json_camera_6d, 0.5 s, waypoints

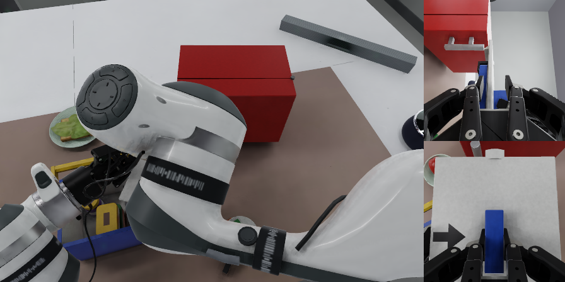R -71 26 595, 9 20 98, 97 19 -13, 23. L -169 16 624, 72 -57 40, 1 -56 -83, 37. Camera 834, 0 -55 -83
{"right": {"position": [-0.071, 0.026, 0.595], "rotation": [0.216, -0.960, 0.181, 0.973, 0.195, -0.127], "gripper": 0.023}, "left": {"position": [-0.169, 0.016, 0.624], "rotation": [-0.692, -0.601, 0.401, 0.010, -0.563, -0.826], "gripper": 0.037}}

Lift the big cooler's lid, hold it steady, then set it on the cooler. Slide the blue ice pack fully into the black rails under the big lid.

{"right": {"position": [-0.075, 0.026, 0.595], "rotation": [0.214, -0.961, 0.176, 0.973, 0.195, -0.121], "gripper": 0.000}, "left": {"position": [-0.143, 0.021, 0.613], "rotation": [-0.695, -0.597, 0.400, 0.007, -0.563, -0.827], "gripper": 0.036}}
